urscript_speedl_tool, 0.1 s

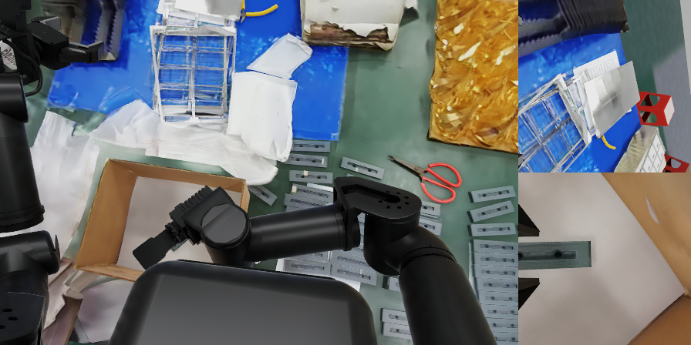R -163 816 50, -24 97 -6, -64 -12 76, 41. L -369 646 451, 41 59 70, 86 0 -50, 107. Camera 876, 0 98 22, 100 0 0

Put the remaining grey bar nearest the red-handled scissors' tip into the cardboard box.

speedl(in_tool([0.013, 0.015, -0.124, -0.01, 0.03, 0.00]), a=5) # right
rq_move(155) # right
speedl(in_tool([0.000, 0.000, 0.000, 0.00, 0.00, 0.00]), a=5) # left
rq_move(0) # left
